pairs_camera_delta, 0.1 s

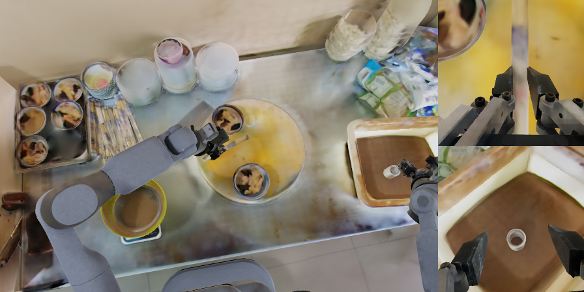R 645 68 1104, 37 -25 90, 82 53 -19, 66. L 17 9 1228, 44 6 89, 47 84 -29, 16. Camera 1280, 0 -32 -95

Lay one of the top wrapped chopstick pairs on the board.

R: position x=+0 y=+0 z=+0 rotation rx=-0.1 ry=+0.0 rz=-0.1 | L: position x=+15 y=+5 z=+30 rotation rx=-0.7 ry=+0.1 rz=+0.6 grip=-16
